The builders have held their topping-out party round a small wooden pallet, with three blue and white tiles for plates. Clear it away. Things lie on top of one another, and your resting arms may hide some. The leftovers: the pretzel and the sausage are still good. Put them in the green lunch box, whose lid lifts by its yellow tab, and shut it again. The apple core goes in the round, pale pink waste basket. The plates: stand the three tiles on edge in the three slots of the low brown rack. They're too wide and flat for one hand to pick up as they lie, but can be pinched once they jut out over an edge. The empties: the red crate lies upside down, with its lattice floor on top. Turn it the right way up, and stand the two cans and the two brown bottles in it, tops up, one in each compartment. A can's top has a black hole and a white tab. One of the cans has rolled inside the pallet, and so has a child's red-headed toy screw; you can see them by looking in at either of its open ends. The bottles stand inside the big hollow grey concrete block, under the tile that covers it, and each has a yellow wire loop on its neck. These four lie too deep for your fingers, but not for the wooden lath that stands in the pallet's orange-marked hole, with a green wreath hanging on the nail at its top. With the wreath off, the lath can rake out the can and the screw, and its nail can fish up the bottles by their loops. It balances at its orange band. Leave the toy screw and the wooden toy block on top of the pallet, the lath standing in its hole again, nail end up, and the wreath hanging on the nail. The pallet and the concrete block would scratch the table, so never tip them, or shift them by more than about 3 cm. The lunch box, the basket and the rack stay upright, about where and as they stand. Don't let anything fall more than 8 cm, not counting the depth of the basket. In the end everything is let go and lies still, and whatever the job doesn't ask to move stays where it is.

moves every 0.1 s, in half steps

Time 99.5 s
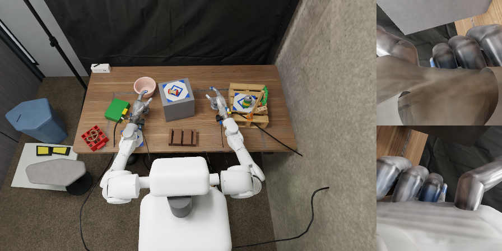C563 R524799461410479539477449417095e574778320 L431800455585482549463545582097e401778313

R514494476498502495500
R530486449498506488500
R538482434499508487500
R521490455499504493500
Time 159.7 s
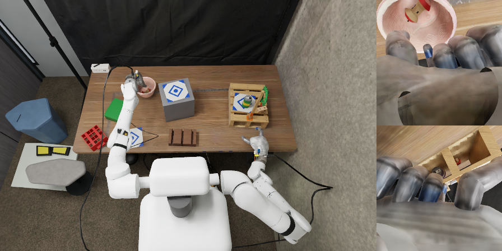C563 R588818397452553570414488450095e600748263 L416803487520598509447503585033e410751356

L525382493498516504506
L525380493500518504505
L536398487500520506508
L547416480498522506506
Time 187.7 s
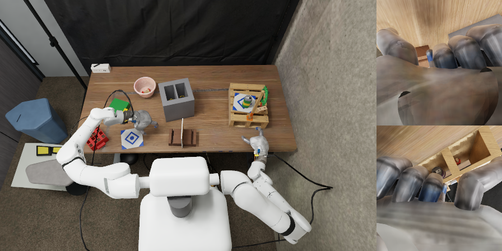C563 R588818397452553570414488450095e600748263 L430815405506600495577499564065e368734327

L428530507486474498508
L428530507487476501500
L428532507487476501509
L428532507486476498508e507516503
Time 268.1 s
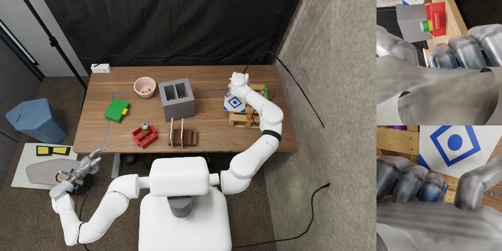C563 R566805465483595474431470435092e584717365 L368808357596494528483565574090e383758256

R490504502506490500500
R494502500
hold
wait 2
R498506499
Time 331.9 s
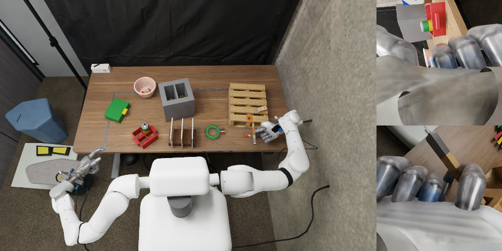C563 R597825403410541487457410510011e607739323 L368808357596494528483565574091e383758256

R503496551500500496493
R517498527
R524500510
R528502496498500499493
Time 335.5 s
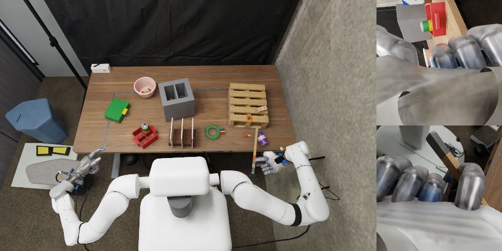C563 R587814350405530501472410533011e611731276 L368808357596494528483565574091e383758256

R496468498e506472496
R499460508e508466501
R505464509
R503478503
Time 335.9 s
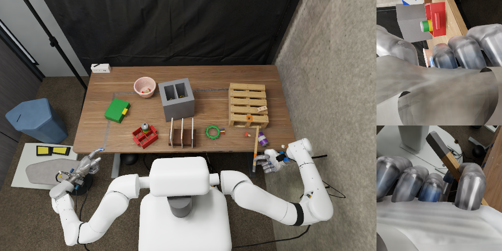C563 R587808351404529502473410533011e613727276 L368808357596494528483565574091e383758256

R500492500
hold
hold
hold
R502498512516506493493
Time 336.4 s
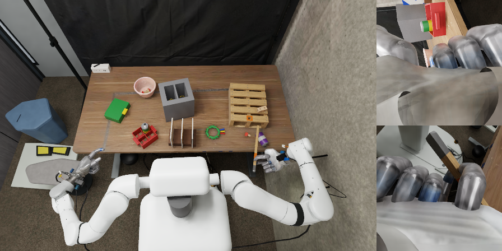C563 R588807352405531503472409532011e612727274 L368808357596494528483565574091e383758256

R506498526529510488493
R506496533535512489493
R504494538537512489493
R503492540534512486493
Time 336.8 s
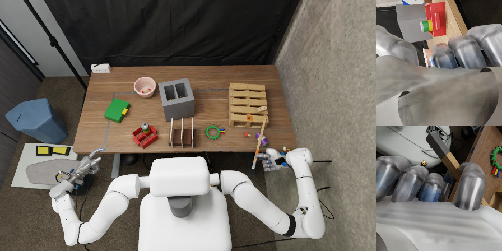C563 R589808357409537518465407514011e605737262 L368808357596494528483565574091e383758256

R501490544533512483493e462534452
R499488549532512481493e461532458
R505490545531512478493
R498488551530512480493
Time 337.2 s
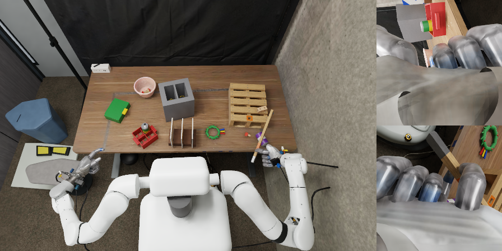C563 R591806367417544535452412498011e597745254 L368808357596494528483565574091e383758256

R493488553528512479493
R492488557529512477493
R490486556529512477493e458536487
R487488557528512479493e463532491
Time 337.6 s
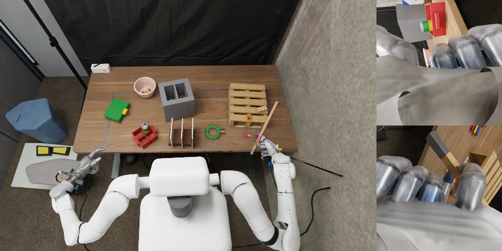C563 R592803378430549552437424487011e587754251 L368808357596494528483565574091e383758256

R487490557526512478493
R485490557524514478493
R482488560526512478493
R482488560525512480493
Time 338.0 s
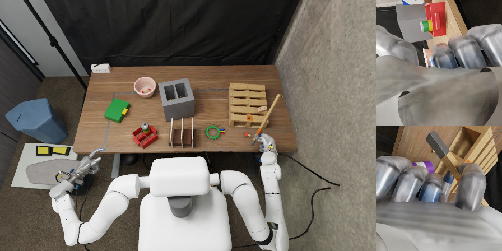C563 R593801389446549568422440482011e580761252 L368808357596494528483565574091e383758256

R483494558524514479493
R480492559524514479493
R479494561523514481493
R482496560523516481493
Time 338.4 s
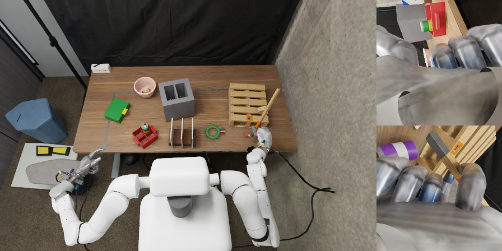C563 R593798399461546580412456483011e576767256 L368808357596494528483565574091e383758256

R482496560523516481493
R481498561523518481493
R483498562523518481493
R483496562521518481493
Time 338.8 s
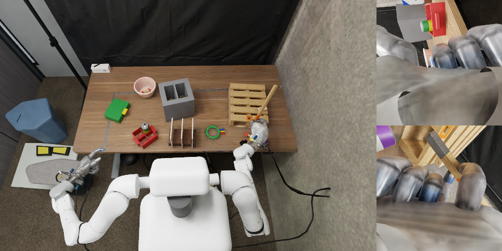C563 R593795412482535592404475491011e569777267 L368808357596494528483565574091e383758256

R484496559520520482493e434550570
R485498541513512490493e435536547
R485502535510510496493
R495496533511512489493
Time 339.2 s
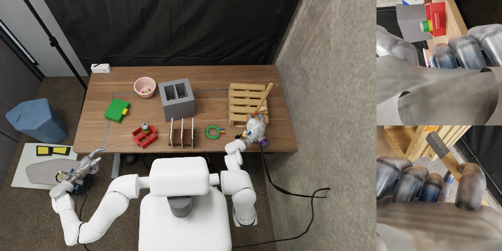C563 R592794420495527596401485499011e559783277 L368808357596494528483565574091e383758256

R493496534511510489493
R492496529509508493493e442518536
R495498517506506496493e435514521
R498508510504504500493
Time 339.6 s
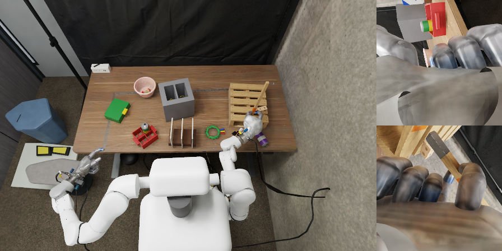C563 R591794424501522598401490503011e550786284 L368808357596494528483565574091e383758256

R504508510503506497493
R502508512504506495493e463506521
R496506514506504496493e454506522
R499512513505506498493
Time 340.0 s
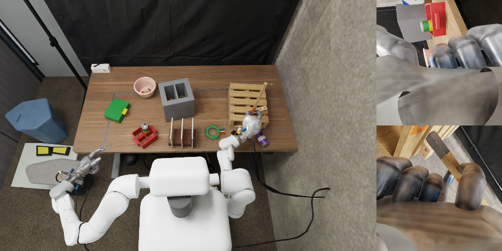C563 R591796426505519598400493506011e545787287 L368808357596494528483565574091e383758256

R503508508
R500500506
R499496502e481500503
R500496500e482500501
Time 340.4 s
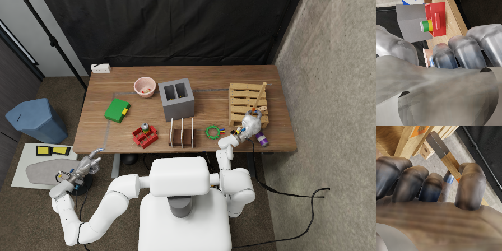C563 R591797427506518598400494507011e542787289 L368808357596494528483565574091e383758256

hold
hold
hold
hold
hold
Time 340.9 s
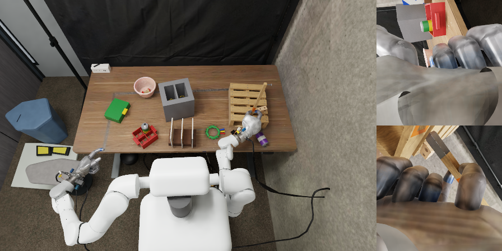C563 R591796427506518598401494508011e542787289 L368808357596494528483565574091e383758256

hold
hold
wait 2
R500506500503500499493
R500512500503502497493
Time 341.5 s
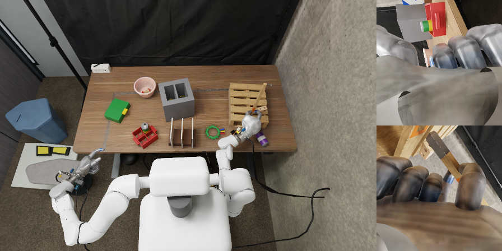C563 R591797427507517598400494508011e541787289 L368808357596494528483565574091e383758256

R500514500
R500514500501500498493e477500508
R500512500e473500508
R503518497502502501493
